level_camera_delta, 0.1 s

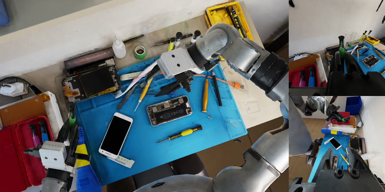R 22 637 133, -71 58 -40, -47 3 88, 35. L -167 694 57, 17 25 95, 99 -4 -16, 12. Camera 867, 0 99 17, 100 0 0

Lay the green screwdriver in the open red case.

R503496503500500501525 L483503494492493497488
